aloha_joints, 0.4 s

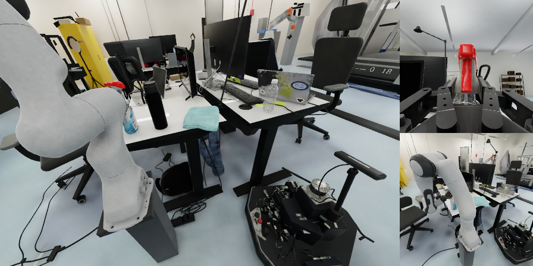R joints 61 24 -23 -137 -57 60 111, 341 -14 226, -5 -91 42, -100 5 -2, 31. Camera -409 -209 413, 79 -20 -57, -30 -95 -8
[1.069, 0.416, -0.405, -2.398, -0.990, 1.044, 1.945, 0.37]

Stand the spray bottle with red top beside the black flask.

[1.072, 0.420, -0.391, -2.406, -0.953, 1.047, 1.953, 0.00]
